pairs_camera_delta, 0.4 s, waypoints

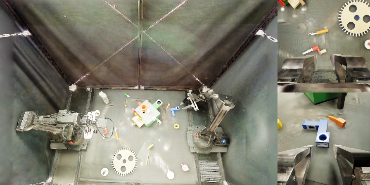R 361 113 1301, -84 42 35, -24 -85 47, 35. L -255 226 975, 28 43 86, -2 89 -45, 24. Camera 1250, 1 -44 -90

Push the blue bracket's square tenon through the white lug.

R: position x=-28 y=+17 z=+12 rotation rx=-0.1 ry=+0.2 rz=-0.6 grip=-1 | L: position x=+0 y=+0 z=+0 rotation rx=+0.0 ry=-0.1 rz=+0.0 grip=-1
